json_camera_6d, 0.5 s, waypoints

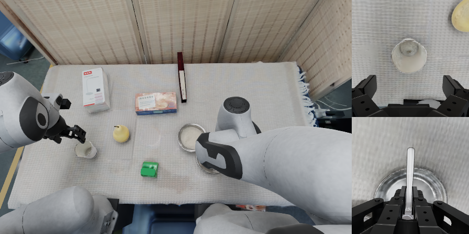R 195 138 793, 9 52 85, 16 83 -53, 7. L -392 89 708, 5 53 85, 100 -1 -5, 85. Camera 859, -2 -40 -92
{"right": {"position": [0.195, 0.138, 0.793], "rotation": [0.982, -0.188, 0.010, 0.165, 0.830, -0.533], "gripper": 0.007}, "left": {"position": [-0.392, 0.089, 0.708], "rotation": [0.014, -0.847, 0.532, 0.999, -0.012, -0.046], "gripper": 0.085}}

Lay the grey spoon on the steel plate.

{"right": {"position": [0.177, 0.152, 0.782], "rotation": [0.987, -0.162, 0.002, 0.137, 0.829, -0.541], "gripper": 0.000}, "left": {"position": [-0.392, 0.089, 0.708], "rotation": [0.015, -0.847, 0.531, 0.999, -0.012, -0.048], "gripper": 0.085}}
